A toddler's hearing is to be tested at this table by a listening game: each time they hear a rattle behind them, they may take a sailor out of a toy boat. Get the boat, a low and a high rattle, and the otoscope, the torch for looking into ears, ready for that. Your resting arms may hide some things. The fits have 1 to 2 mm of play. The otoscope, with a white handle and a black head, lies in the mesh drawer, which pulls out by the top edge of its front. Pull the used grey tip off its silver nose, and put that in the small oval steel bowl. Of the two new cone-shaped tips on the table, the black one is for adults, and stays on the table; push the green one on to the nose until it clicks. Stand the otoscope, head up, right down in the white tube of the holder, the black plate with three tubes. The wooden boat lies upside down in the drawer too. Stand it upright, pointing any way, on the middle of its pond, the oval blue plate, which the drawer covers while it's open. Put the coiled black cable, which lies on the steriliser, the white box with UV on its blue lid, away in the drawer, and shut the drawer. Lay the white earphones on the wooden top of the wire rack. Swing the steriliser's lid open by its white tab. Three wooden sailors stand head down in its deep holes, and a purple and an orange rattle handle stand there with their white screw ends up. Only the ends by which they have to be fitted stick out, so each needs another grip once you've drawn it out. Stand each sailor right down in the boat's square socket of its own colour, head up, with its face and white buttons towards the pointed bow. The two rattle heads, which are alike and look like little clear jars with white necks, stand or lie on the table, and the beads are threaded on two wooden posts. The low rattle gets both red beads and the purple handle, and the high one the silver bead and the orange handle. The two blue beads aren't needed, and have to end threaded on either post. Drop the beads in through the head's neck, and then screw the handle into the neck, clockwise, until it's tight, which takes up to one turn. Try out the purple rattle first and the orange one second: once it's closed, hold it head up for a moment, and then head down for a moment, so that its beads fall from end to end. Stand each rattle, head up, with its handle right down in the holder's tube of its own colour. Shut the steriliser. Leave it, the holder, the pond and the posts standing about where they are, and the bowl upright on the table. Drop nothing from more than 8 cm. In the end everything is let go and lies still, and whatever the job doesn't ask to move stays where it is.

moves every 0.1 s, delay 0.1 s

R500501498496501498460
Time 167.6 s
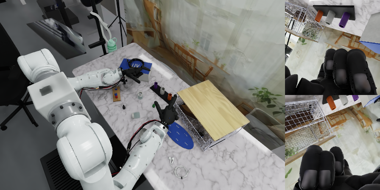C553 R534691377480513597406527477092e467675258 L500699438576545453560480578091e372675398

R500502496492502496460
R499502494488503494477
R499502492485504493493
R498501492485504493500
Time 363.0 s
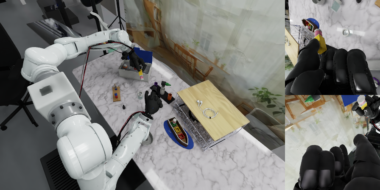C553 R509672390469486594416550480027e454679269 L495680436528533410535584542017e388637439

R495495505505498499500 L512490469481500498490
R498499502 L512490472483499498490
R500501500 L507494482490499499490
L506496486491500499490
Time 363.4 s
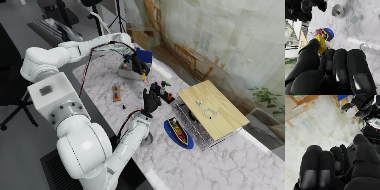C553 R507670391466480592417552481027e455680272 L500676424529508405538591519017e391643436

L507494485490500498490
L506495484491500498490
L505496488493500499490
L504498493496500499490
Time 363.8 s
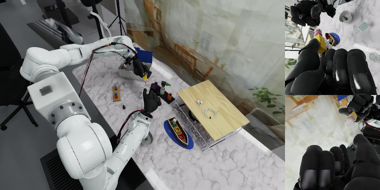C553 R507670391466480592417552481027e455680272 L502674418529496404540591509017e393645435

L503497494496499499490e502508495
L503497494496499500490
L503497493496500500490
L503497493496500499490
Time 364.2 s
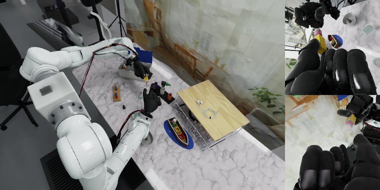C553 R507670391466480592417552481027e455680272 L504673415530490405541591503017e394648433

L502497494496500499490
L502498495496500500490
L502498498
hold
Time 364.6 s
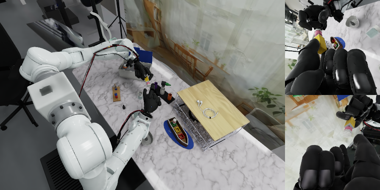C553 R507671391466480592417552481027e455680272 L505673413530486406541591499017e394649432

hold
hold
R500500501500499495505 L500500500497500500490
R500500501500499491505 L501501500495501501490
R502498501501498487500 L501503500494501502490
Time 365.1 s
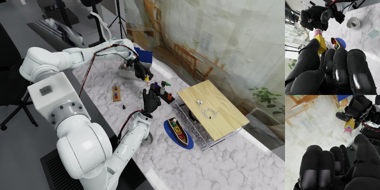C553 R507671391465482592420557481031e458680273 L505673413529482406541591495017e395649432

R501498502501497484500 L501502500493501502490
R502499503500497483500 L500502500493500501490
R502499503500497482500 L501502500493500501490
R502498502500498482500 L500503499493501502490
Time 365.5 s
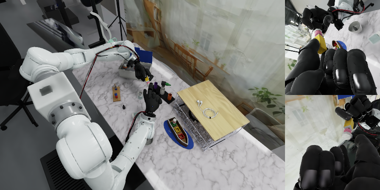C553 R507671392458489590435573479031e464680274 L505673413529475408539591487017e397650431

R502498502500498482500 L500503499493501502490
R502498502500497482500 L501501500496501501490
R503498503500497482500
R503498503500498482500
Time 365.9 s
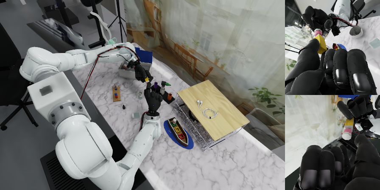C553 R507671393453502588460589477031e474678276 L505674413529469410537591480017e399651431

R502498502500498482500
R502498502500498484500
R502498502500498485500
R501499508500498489500
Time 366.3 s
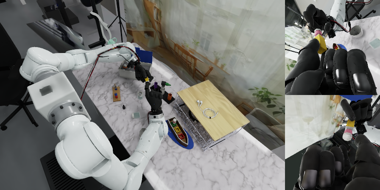C553 R507671393453512587481595477031e481677278 L505674413529469409537591480017e399651431

R501500512500499493500
R499500511500499496500
R499500509
R499500508
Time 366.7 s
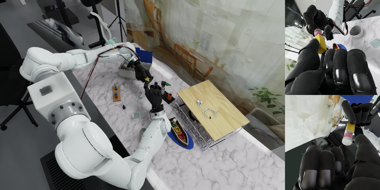C553 R507671397453516587490597476031e485676281 L505674413529469409537591480017e399651431

R499499508
R499499508
R499500508
R499500507
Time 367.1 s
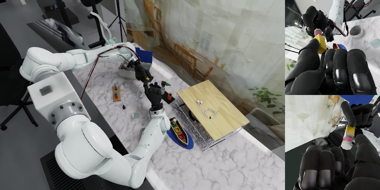C553 R506672400453516587490597476031e485676284 L505674413529469409537591480017e399651431

R500499504
R501498501
hold
hold
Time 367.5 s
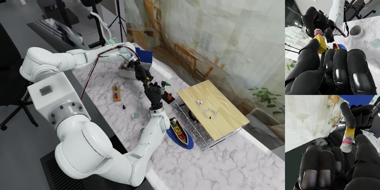C553 R506672401453516587490597476031e485676285 L505674413529469409537591480017e399651431

hold
hold
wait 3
R500500500500500500467
R500500500500500500467
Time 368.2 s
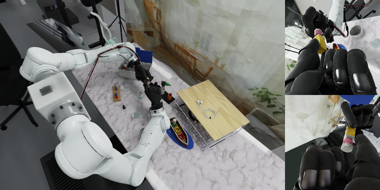C553 R506672401452516586490597477017e485675285 L505674413529469409537591480017e399651431

R500500500500500500488
R500500500500500500488
R500500500500500500488
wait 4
L500500500500500500524
L500500500500499500524
L500500500500499500514
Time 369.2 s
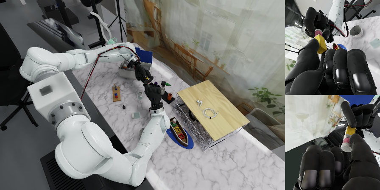C553 R506672401452516586490597477017e485675285 L505674413528468410537591480031e399651431

hold
hold
hold
hold
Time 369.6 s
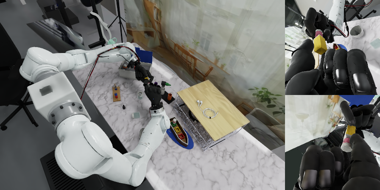C553 R506672401452516586490597477017e485675285 L505674413529468410537591480033e399651431

hold
hold
R504503496497503502490 L497502512
R508506492494507505490 L495505525501501500500
R512509486491510507490 L495508531508501501500
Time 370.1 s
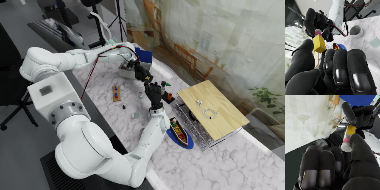C553 R508673400456519588486595473017e483676281 L503676417528469409537591480033e400649431

R513510483489512508490 L496509529514501502500
R515510482489513509490 L494508527517502502500
R514510482489513509490 L494509526518502502500
R515511481488512509490 L494509525519502502500
